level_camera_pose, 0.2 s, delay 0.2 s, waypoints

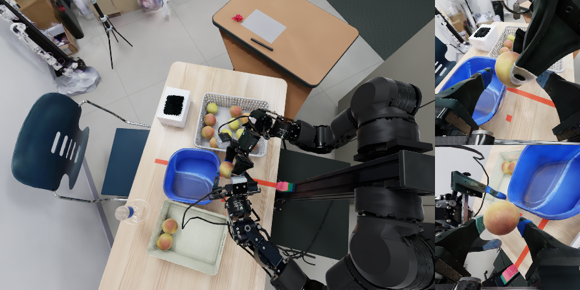R 39 661 113, -47 53 -70, -25 68 69, 51. L 41 659 112, -18 39 90, 98 11 15, 74. Camera 850, 0 95 30, 100 0 0
R510665278453553430475568569051 L510665278482539590598511515074

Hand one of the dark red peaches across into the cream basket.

R510665278453553430475568569018 L509664280481538591598511516018
